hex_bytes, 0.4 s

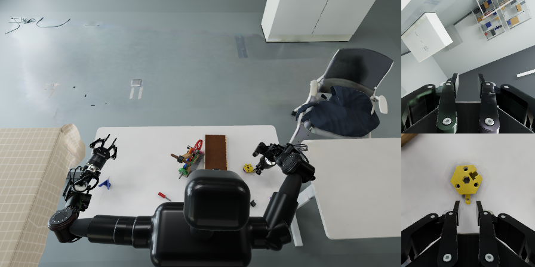R 346 1204 540, -19 97 13, 57 1 82, 28. L -435 987 603, 32 -1 95, -82 -50 27, 33. Camera 1267, 1 84 54, 100 -2 0

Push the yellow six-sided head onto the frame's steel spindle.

7B580D81482F84E71FB368008008008008008009C6
